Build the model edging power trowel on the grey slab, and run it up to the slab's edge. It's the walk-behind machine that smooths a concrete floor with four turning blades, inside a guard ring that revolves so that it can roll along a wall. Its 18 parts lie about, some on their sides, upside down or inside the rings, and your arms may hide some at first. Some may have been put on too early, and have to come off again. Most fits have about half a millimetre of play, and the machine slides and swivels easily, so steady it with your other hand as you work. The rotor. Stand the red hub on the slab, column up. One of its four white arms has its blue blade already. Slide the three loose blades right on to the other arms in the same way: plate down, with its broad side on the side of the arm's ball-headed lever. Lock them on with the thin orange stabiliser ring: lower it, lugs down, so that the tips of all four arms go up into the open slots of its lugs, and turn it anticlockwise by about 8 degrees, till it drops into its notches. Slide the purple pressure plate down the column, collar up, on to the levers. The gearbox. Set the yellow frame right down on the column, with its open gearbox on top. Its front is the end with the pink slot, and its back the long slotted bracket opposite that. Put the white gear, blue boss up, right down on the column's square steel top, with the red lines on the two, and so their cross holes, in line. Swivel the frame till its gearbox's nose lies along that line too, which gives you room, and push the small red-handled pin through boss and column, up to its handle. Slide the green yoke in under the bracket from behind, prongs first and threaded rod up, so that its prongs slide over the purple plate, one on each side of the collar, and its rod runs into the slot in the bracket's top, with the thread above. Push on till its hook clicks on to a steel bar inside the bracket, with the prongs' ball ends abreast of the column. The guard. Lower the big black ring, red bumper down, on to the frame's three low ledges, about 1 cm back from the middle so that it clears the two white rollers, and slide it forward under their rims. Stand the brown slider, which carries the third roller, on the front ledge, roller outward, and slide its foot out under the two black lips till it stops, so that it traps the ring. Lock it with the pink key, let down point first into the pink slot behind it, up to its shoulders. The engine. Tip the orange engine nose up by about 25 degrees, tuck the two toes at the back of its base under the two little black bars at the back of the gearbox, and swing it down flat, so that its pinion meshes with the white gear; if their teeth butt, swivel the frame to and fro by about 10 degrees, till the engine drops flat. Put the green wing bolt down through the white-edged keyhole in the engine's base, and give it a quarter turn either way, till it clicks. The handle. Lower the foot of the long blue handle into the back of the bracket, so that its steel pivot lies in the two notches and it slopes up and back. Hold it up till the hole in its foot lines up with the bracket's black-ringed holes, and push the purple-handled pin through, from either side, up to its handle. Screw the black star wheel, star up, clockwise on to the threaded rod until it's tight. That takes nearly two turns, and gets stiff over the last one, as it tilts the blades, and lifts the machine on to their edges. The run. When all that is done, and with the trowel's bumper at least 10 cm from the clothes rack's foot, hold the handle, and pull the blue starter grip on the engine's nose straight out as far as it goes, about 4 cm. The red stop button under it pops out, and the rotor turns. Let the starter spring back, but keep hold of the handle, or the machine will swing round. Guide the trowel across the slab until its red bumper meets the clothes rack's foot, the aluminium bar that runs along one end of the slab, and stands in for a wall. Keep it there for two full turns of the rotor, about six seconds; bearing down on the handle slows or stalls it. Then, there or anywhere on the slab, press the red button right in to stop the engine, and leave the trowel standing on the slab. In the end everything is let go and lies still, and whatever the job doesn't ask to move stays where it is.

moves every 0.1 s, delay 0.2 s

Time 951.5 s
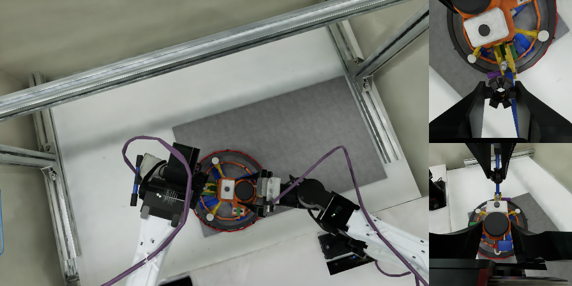C579 R517701257404526512512498599062 L490694260503599516459516410039

L508504497494504501490
L507501497495503501490
L506499497496503501490
L506498497496503501490
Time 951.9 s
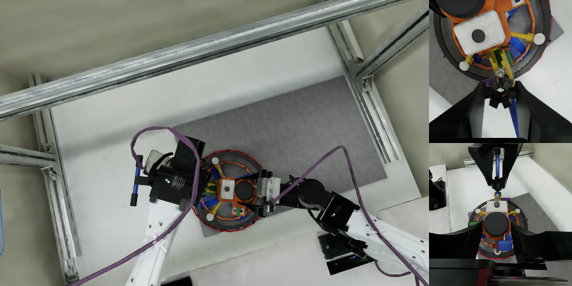C579 R517701257404526512512498599062 L491699260502600507456507410039

L506499497496503501490
L506499497497503501490
L506496497498502500490
L505493496
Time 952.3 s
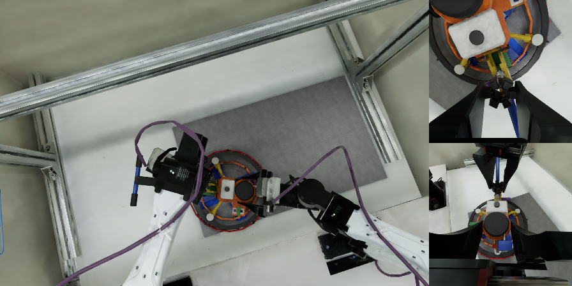C579 R517701257404526512512498599062 L491702260500600501455501411039

L505491497
L505491497
L505491497
L505491497
L504492497
